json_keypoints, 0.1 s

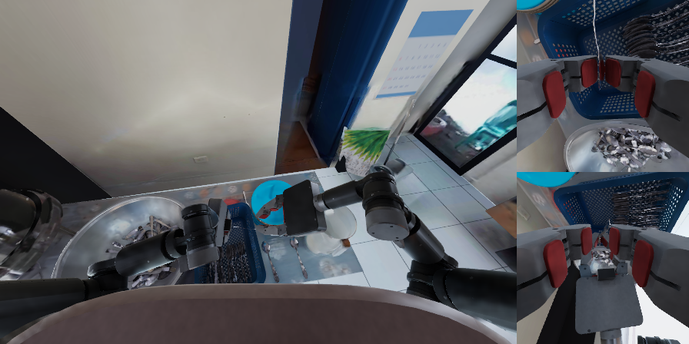R 353 -7 309, 14 60 -79, -99 0 -17, 31. L 381 144 179, 29 0 -96, -95 10 -29, 11. Base. Head 0 50. Camera 78 0 943, 63 0 -77, 0 -100 0
{"right": {"points": [336.0, -78.3, 404.4, 377.7, -6.9, 313.8, 327.4, -6.8, 305.1]}, "left": {"points": [345.7, 144.2, 293.8, 365.6, 145.6, 174.4, 395.5, 142.6, 183.5]}, "base": [0.0, 0.0, 0.000], "head": [0.000, 0.878]}

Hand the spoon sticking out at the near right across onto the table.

{"right": {"points": [331.8, -78.0, 399.7, 377.2, -6.5, 310.6, 325.2, -5.5, 300.7]}, "left": {"points": [345.8, 144.0, 293.8, 365.8, 145.4, 174.5, 395.3, 142.3, 183.4]}}
